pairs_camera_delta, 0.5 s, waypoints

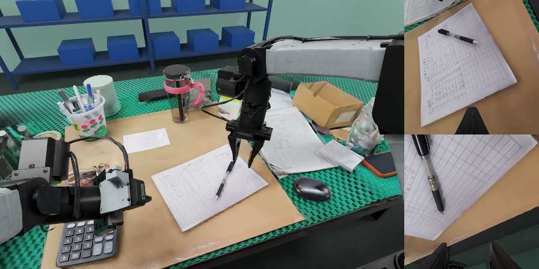R 100 63 557, -14 94 29, 92 23 -30, 34. L -117 132 460, 73 13 67, 23 88 -42, 0. Camera 512, 0 -78 -63

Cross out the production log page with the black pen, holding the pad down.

R: position x=+2 y=+0 z=+2 rotation rx=+0.2 ry=-0.2 rz=+0.0 grip=+1 | L: position x=+0 y=+0 z=+0
